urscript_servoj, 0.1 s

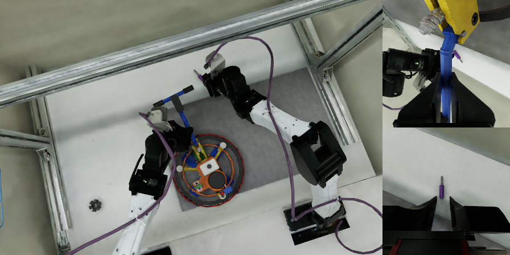R joints 20 131 86 12 -4 -2, 556 -93 40, 77 35 -54, 42 -91 1, 34. L joints -29 95 57 7 12 -36, 381 39 146, 66 -58 -48, 25 77 -59, 14. Camera 233 70 956, 18 -5 -98, -28 -96 0
servoj([0.3471, 2.2821, 1.5031, 0.2082, -0.0738, -0.0355]) # right
rq_move(154) # right
servoj([-0.5025, 1.6588, 0.9991, 0.1271, 0.2032, -0.6272]) # left
rq_move(214) # left

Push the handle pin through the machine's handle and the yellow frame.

servoj([0.3619, 2.3194, 1.5322, 0.2228, -0.0584, -0.0267]) # right
rq_move(156) # right
rq_move(255) # left
